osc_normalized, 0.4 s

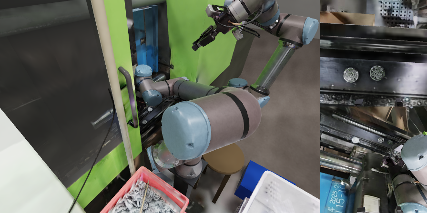R 146 103 519, 65 28 -71, -40 92 0, 38. L 362 284 124, 23 0 -97, -5 100 -1, 39. Camera -177 767 780, 47 -60 -64, -79 -62 0

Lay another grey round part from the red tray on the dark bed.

done
